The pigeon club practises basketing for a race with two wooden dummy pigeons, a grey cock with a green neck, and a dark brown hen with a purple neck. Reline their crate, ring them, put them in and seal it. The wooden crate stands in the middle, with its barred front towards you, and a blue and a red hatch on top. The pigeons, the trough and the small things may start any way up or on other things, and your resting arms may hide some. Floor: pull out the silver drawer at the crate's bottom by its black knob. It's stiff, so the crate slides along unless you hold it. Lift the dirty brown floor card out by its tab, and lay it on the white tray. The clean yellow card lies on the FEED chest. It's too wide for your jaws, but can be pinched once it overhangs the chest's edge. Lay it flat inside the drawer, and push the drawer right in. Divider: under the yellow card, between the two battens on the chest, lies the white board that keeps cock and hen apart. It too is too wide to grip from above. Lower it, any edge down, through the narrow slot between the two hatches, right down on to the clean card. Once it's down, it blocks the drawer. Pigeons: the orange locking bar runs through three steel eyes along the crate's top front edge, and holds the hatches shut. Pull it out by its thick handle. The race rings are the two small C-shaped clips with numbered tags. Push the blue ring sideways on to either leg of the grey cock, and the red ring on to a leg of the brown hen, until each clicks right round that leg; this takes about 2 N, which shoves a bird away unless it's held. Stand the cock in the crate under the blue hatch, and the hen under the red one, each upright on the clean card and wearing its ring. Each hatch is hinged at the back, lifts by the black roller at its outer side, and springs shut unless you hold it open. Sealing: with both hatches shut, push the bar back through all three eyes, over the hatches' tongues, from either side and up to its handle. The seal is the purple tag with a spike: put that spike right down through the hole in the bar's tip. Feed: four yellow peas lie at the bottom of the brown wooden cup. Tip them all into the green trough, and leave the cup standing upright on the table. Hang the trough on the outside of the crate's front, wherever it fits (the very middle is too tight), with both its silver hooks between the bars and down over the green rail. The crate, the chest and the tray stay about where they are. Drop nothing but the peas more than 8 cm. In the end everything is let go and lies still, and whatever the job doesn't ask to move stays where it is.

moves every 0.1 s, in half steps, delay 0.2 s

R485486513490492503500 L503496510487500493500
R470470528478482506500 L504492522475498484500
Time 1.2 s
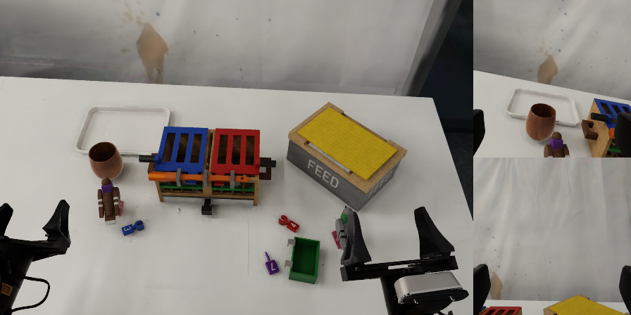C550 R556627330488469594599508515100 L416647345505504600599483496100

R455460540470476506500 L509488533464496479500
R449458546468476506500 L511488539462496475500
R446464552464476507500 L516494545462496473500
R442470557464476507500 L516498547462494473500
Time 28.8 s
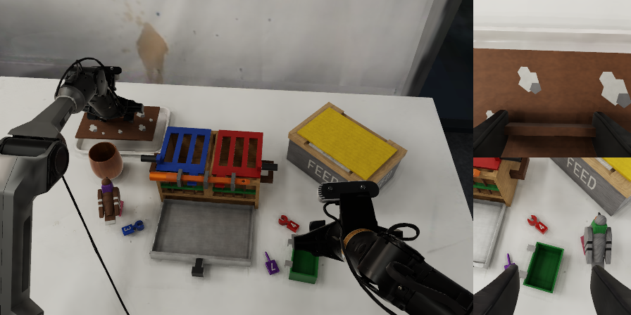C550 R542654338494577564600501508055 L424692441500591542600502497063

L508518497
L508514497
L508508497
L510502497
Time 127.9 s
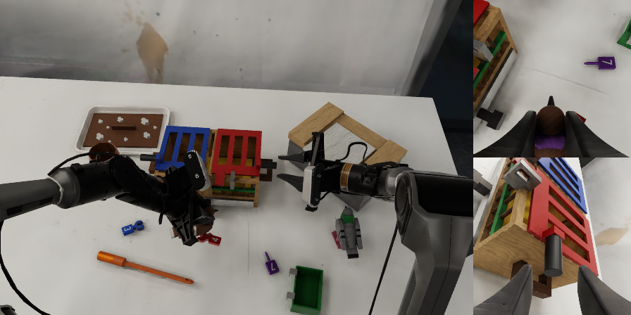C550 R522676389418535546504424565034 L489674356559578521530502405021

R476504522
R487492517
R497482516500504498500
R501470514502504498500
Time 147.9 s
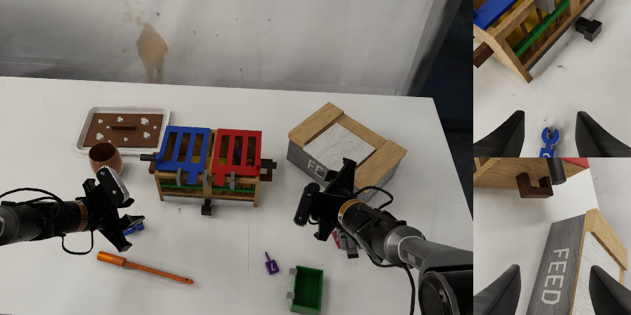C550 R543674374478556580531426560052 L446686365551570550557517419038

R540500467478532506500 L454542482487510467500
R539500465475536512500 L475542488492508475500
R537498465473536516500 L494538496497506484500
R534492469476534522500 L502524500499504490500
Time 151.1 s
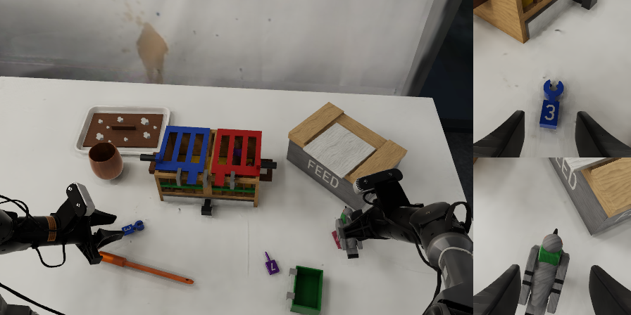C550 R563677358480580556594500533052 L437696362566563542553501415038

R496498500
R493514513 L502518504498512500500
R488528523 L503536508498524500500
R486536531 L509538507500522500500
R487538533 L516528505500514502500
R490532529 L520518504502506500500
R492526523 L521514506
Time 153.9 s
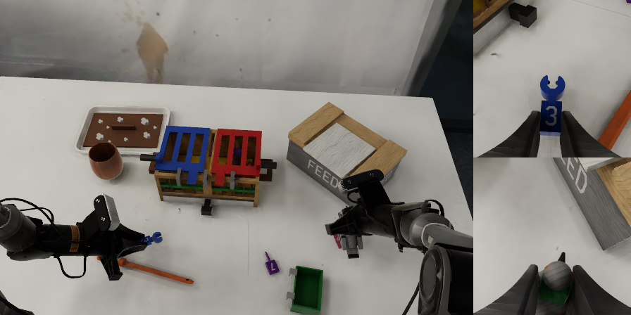C550 R560688366480581555594500533025 L453696352573561531540499408015

R434456505502476502490 L498502494
R430468503502474502490 L498502494
R424476502502474502490 L498502496
R418480502504472502490 L498502496
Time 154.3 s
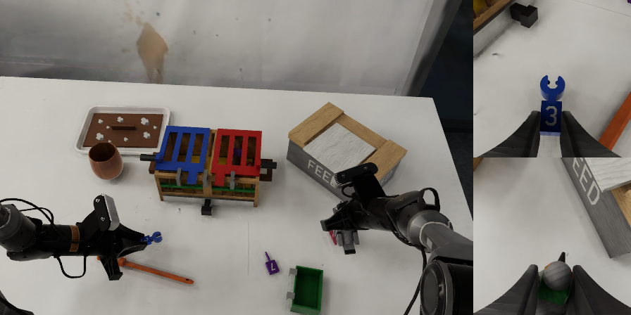C550 R553684365476582552591500542025 L453696352573561531540500408015

R412482505504470502490 L498502494
R410484505504468502490 L498502496
R410486505504468502490 L498502496
R410488503502468502490 L498502494
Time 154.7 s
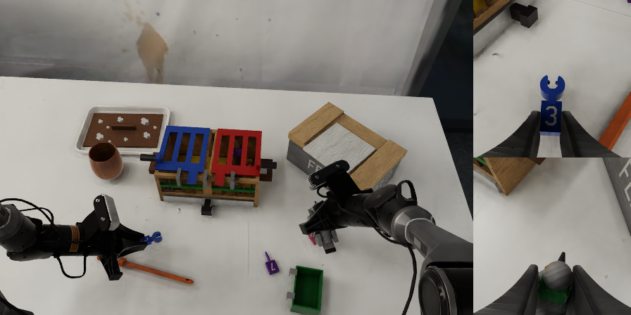C550 R539682365468581548583500556025 L453696352573561531540500408015

R410488503502468502490 L498502494
R408488505502468502490 L500502494
R408490503502468502490 L500502494
R408490501502468502490 L498502494
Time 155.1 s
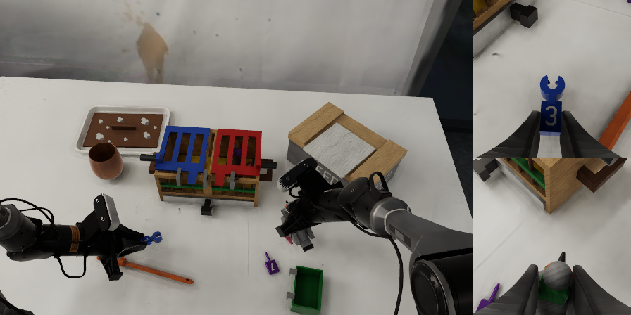C550 R525682365460581542572500569025 L453696352573561531540500408015

R408490501502468502490 L498502496
R410488501504468502490 L498502496
R410488501504466500490 L498502494
R410488499502466500490 L498502494
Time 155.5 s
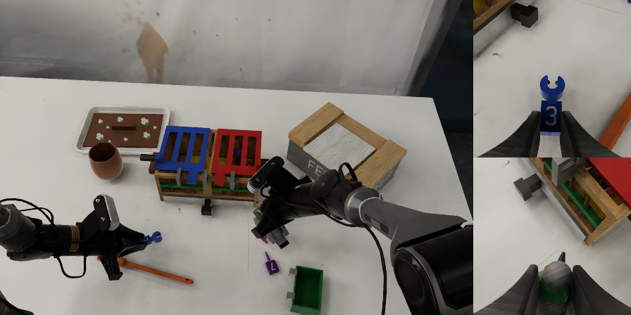C550 R510682365453581535560500580025 L453696352573561531540500408015

R410488499502466500490 L498502494
R409488497502466502490 L498502494
R409488497502466502490 L498502494
R409488497502468502490 L500502494
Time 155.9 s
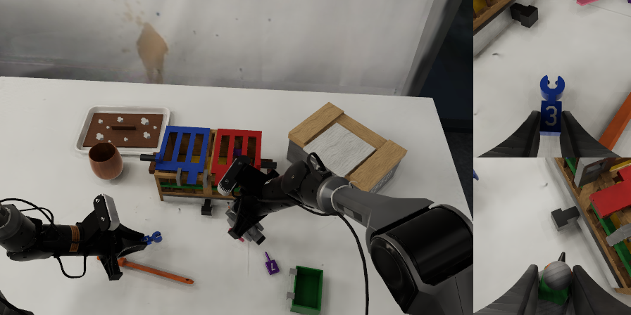C550 R495683365447581526544499590025 L453696352573561531540500408015

R409488497502466500490 L500502494
R409488497502466500490 L498502496
R417486496502468502490
R442488497500478502490
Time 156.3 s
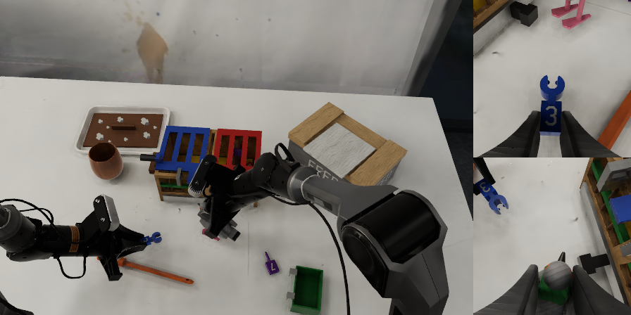C550 R480683365443581517527499596025 L453696352572562531540500408015

R452486498500482502490
R456486499502484500490
R458486499502484500490
R464486499502486500490
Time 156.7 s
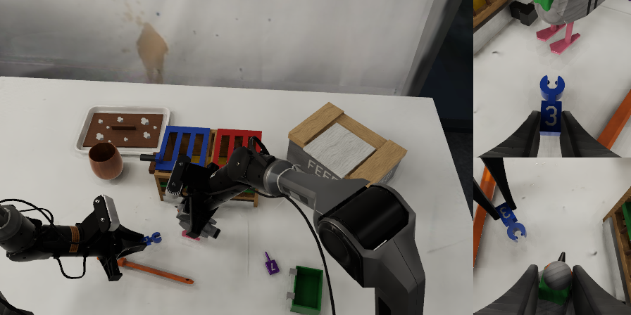C550 R470683364442581510516499599025 L452696352572562531540500408015

R470486496500488502490
R476486498500490502490
R478486500500490502490
R478484500502492502490
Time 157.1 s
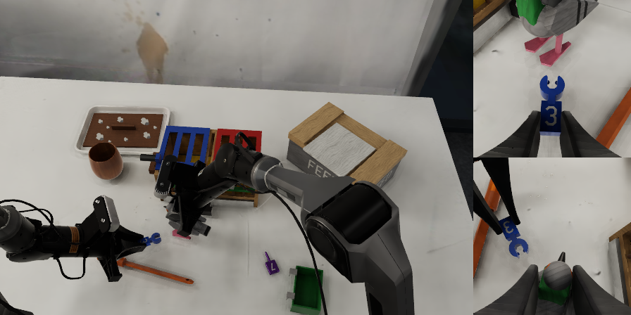C550 R465683364441581506510499600025 L452696352571562532540501408015

R480484500502492502490
R480484500502492502490
R486486499502494502490
R492486501
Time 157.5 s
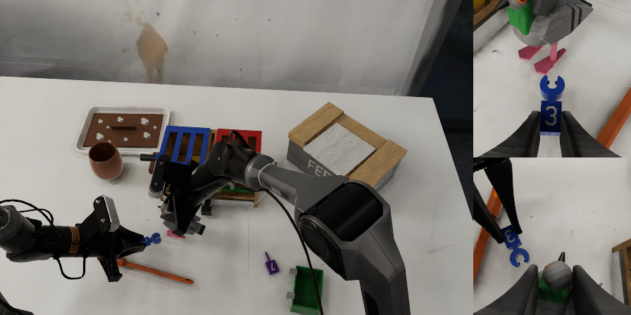C550 R462683364441581504506499600025 L452696352571562532540501408015

R496486500
R496484500
R496484500
R496484500
R496484500
R496484500
R498486500
R498490500
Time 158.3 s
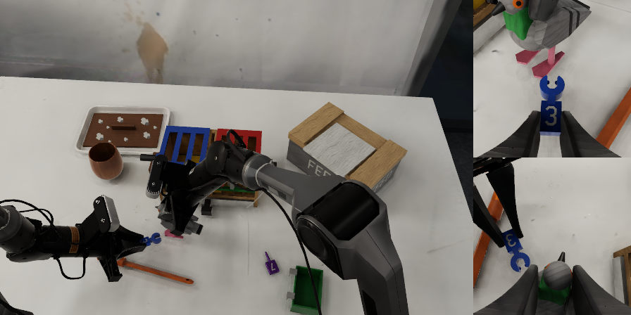C550 R462683364441581504505499600025 L452696352571562532540501408015

R500492500
R500492502
R500492500
R500492500
R498492500
R500492502
R500492502
R500492502
R498492500
R498492500
R500492500 L506498506
R500492502 L513496509
R500494502 L513496511
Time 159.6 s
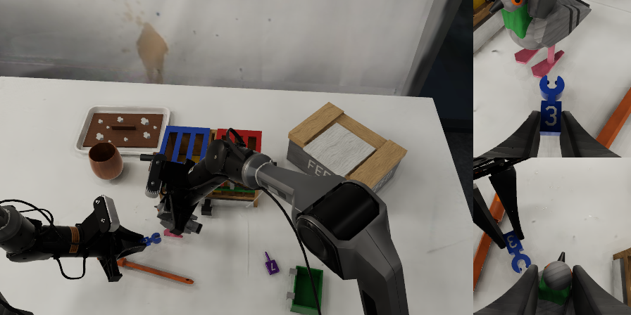C550 R462682364441581504505499600025 L453696352572562531540501408015

R500494500 L511496515
R500494500 L511496517
R500494500 L513496517
R500494500 L511496515
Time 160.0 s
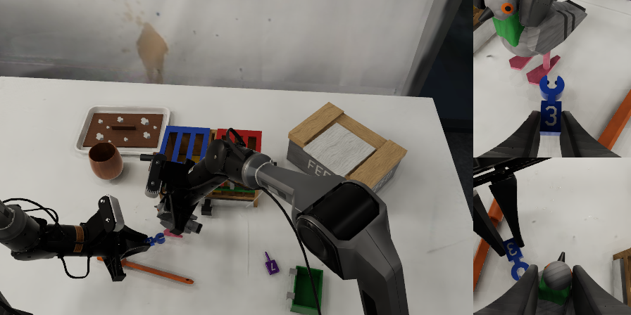C550 R461682364441581504505499600025 L455696352572563531539501408015

R500494500 L507496513
R500494500 L503498512
R500496500 L501498510
L499498510
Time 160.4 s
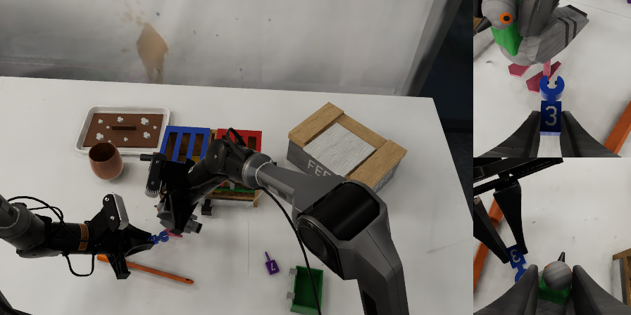C550 R461682364441580504505499600025 L456696353572563531539501408015

L499498508
L499498508
L499498508
L499498508
L501498508
L501498508
L500498504
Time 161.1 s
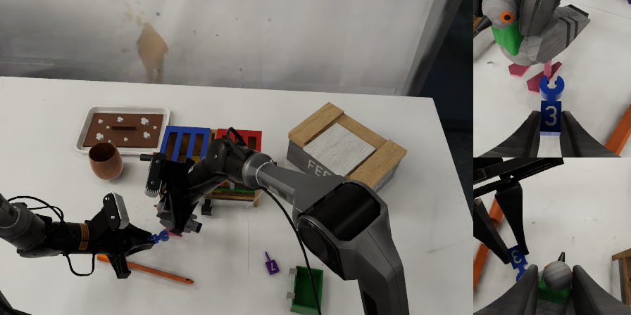C550 R461682364441580504505498600025 L456696353571563531539501408015

hold
hold
hold
hold
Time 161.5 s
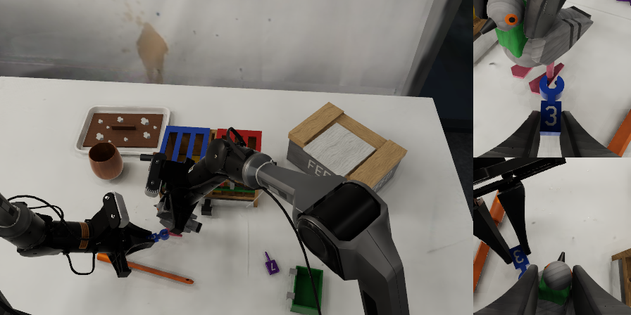C550 R461682364441580504505498600025 L456695354571563531540501408015

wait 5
L504500504
L510498505
L515498507
L517498509
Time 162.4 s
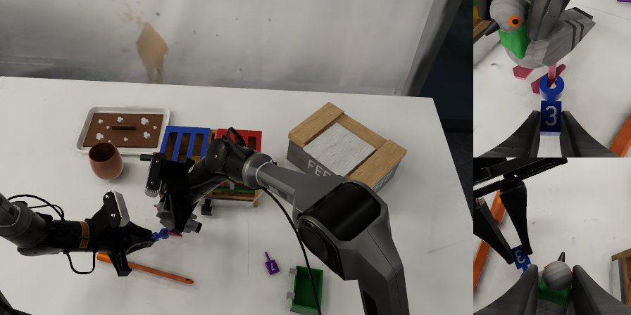C550 R461682364441580504505498600025 L457695354571563531539501408015

L517500509
L515500509
L517500509
L519500509
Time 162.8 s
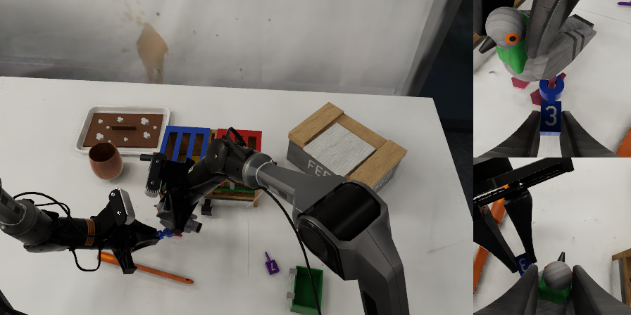C550 R462682364441580504504498600025 L459695355571563531539501408015

L513500507
L504504504
L504502502
L504502502
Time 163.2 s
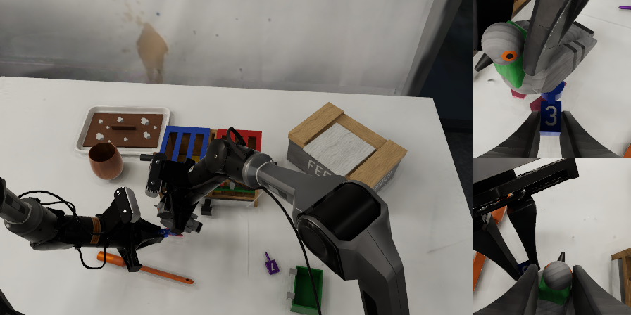C550 R462682364441580504504498600025 L461695356571563532539502408015

L502502502
hold
hold
hold
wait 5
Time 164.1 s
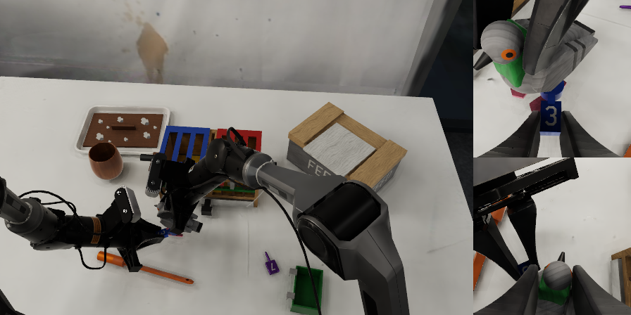C550 R462682364441580504504498600025 L461695356571563531539501408015

hold
hold
L502498500500500498522
L502498500500500498522
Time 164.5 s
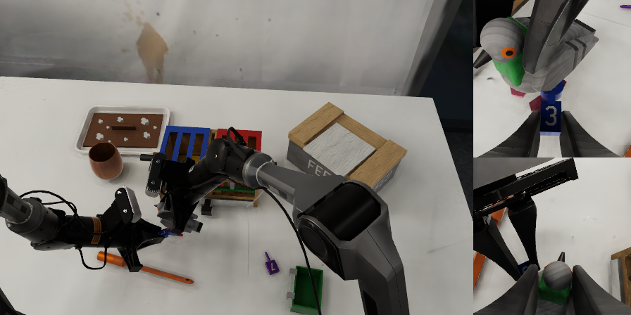C550 R462682364441580504504498600025 L461695356571563531540501408015

L502498500500500498516
L500502496
L498504494
L498504494
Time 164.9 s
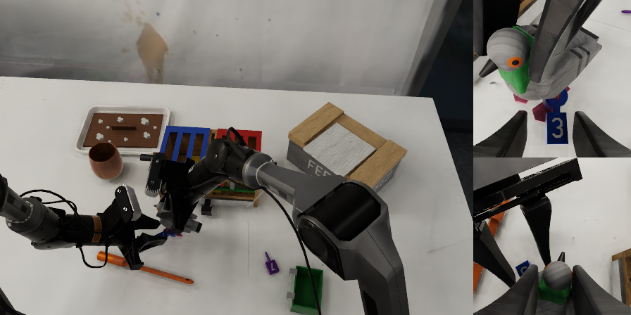C550 R461682364440580504505499600025 L462695357572562532540501408035

L500504494
L481504487
L460506479
L445500484502492506500
L441494487507486510500
L444482502511476513500
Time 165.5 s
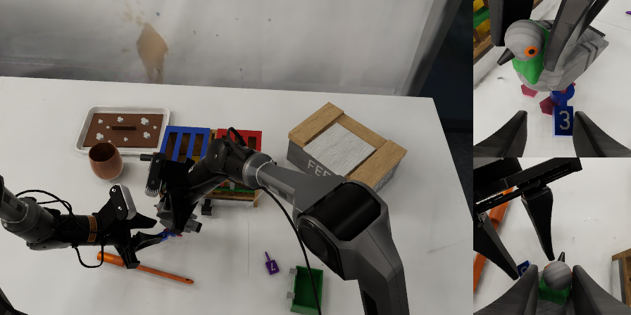C550 R461682364440580504505499600025 L457695357571562534543500410035

L443478516513468515500
L444478526513462517500
L444478532511458515500
L446478532509456513500
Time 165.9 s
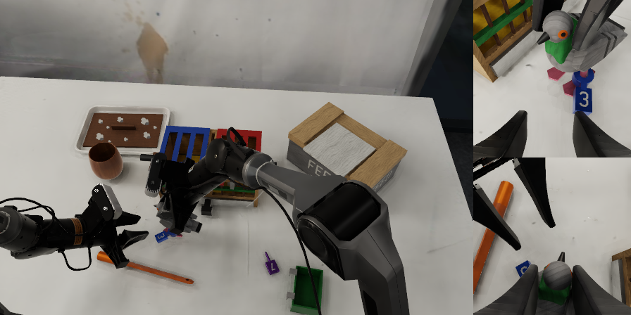C550 R461682364440580504505499600025 L450690361561561549556510418035

L450478532505456512500
L456480530501456508500
L460482527496454504500
L466480529494456500500
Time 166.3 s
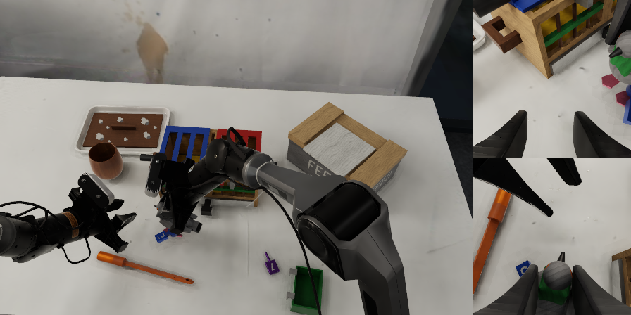C550 R461682364440580504505499600025 L443686368544561566574516435035

L470480530492456497500
L476482526487458493500
L480484524485460489500
L483484519483462485500
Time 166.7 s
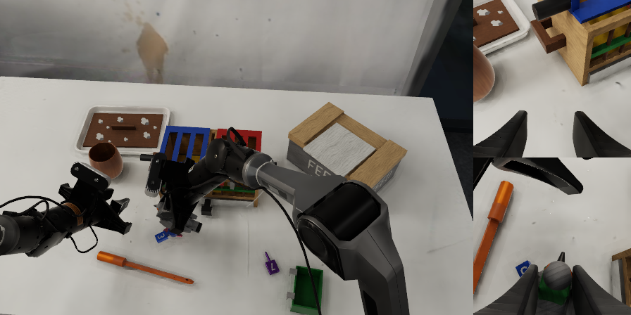C550 R461682364440580504505499600025 L438682374528563573589511456035

L485486515483464483500
L487486513480464481500
L489488513480466479500
L491488513480466477500
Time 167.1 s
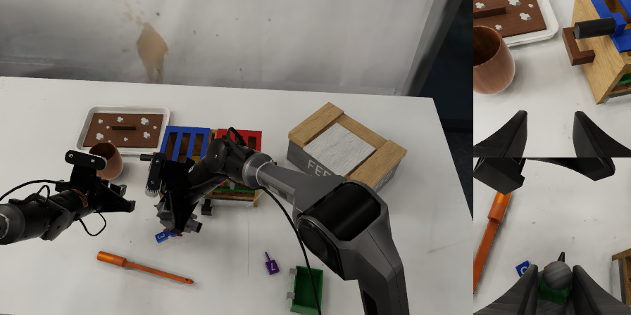C550 R461682364441580504505499600025 L436679379519567572597499475035

L491490511478466474500
L491494509478466472500
L491498509476468472500
L493500509476470470500
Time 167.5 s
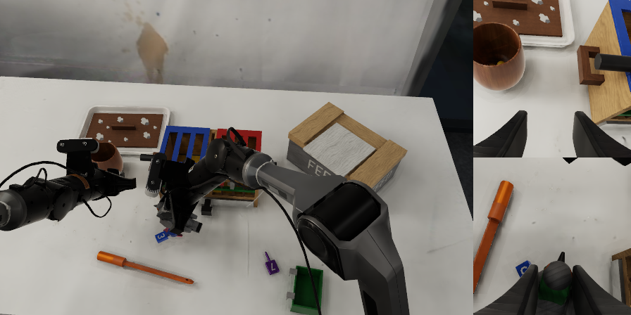C550 R461682364441580504505499600025 L436675383515570570598482496035

L493500509476472470500
L492500507477474468500
L494500506477474468500
L496500506477478468500
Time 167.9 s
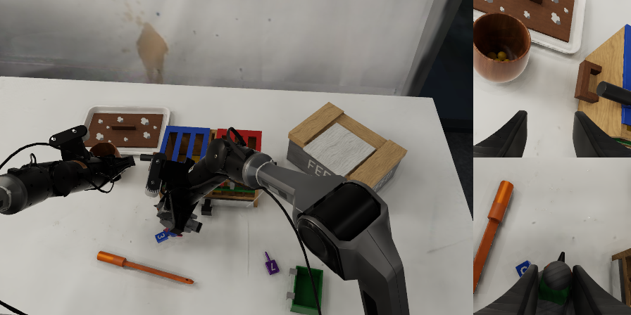C550 R461682364441580504505499600025 L435674386517574565592465517035

L498498506477478466500
L498498504477478464500
L500498504479480462500
L504500504479482462500
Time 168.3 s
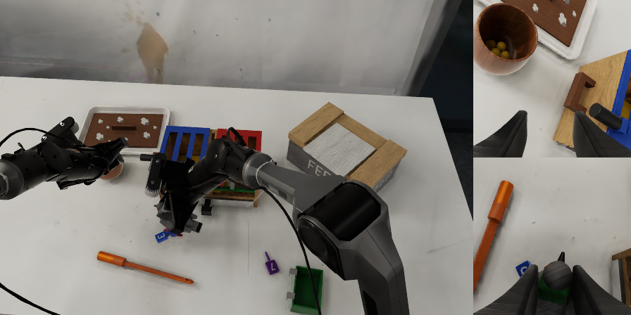C550 R461682364441580504505499600025 L434672389522577560579450535035

L508500503481484461500
L512500501481486459500
L512500501481486459500
L516500499481488457500
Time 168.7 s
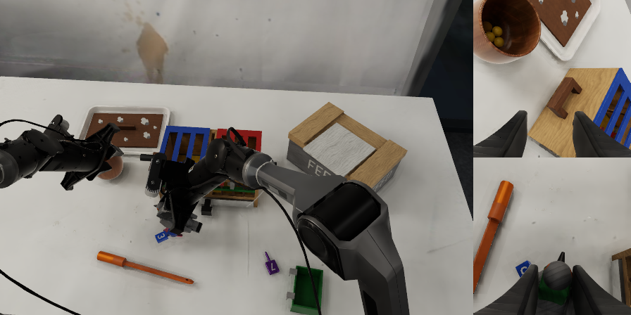C550 R461682364441580504505499600025 L435671392532576557560438550035

L520498498483490457500
L526500496482492455500
L530500496482494455500
L532500494482496455500
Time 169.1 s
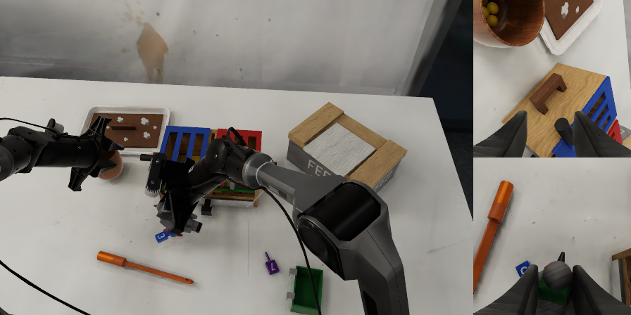C550 R461682364441580504505499600025 L437671394544572554538431561035

L534500493485496459500
L527500492490500469500
L525500490492502475500
L523502486492504479500
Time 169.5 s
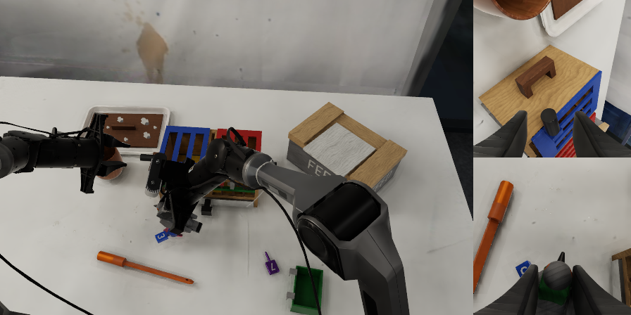C550 R461682364441580504505499600025 L441672395555565552518430569035

L523504484490504479500
L525506482490504479500
L523506482490504481500
L517504483493504487500
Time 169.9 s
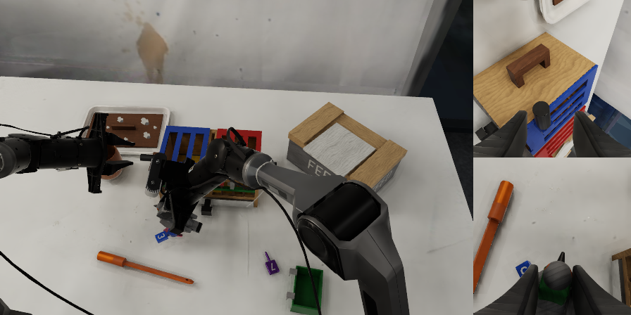C550 R461682364441580504505499600025 L443672395561561551510431571035

L513502483497506490500
L509502483498506494500
L509502483498506496500
L507502483498506496500
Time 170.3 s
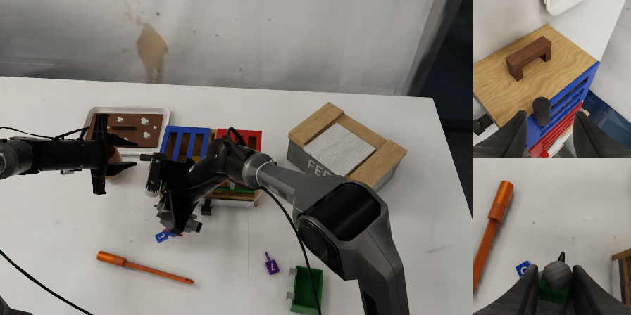C550 R461682364441580504505499600025 L445672395563559550506432573035

L507502483498506496500
L507502483498506496500
L507502483498506496500
L507502483498506496500
L505502488498506498500
L503500492
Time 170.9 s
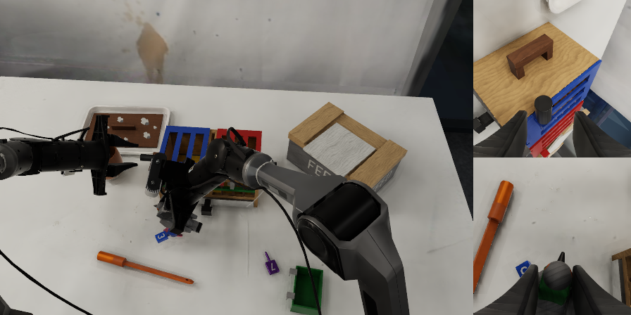C550 R461682364441580504505499600025 L445672394565558549506432573035

L502500496
hold
hold
hold
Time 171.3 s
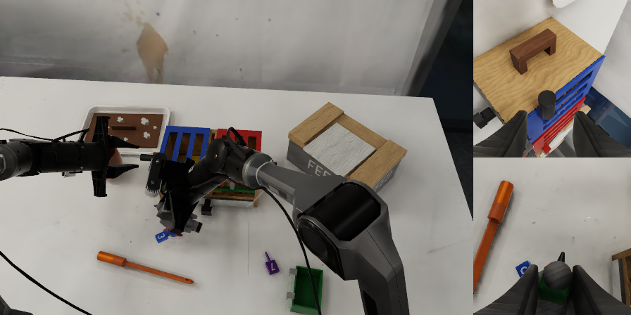C550 R461682364441580504505499600025 L446672393566558548506432574035

hold
hold
hold
hold
hold
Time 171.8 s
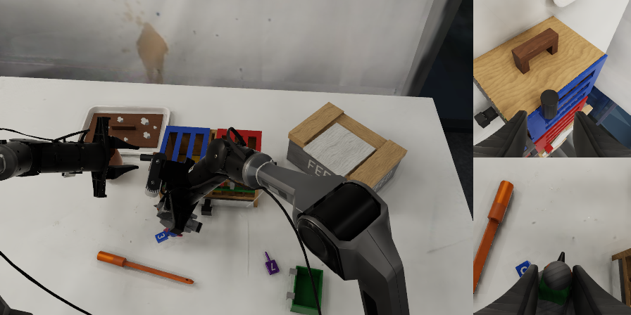C550 R461682364441580504505499600025 L446672393566559547507433574035

hold
L513510511
L526524522
L534530527502500500500
L535530531
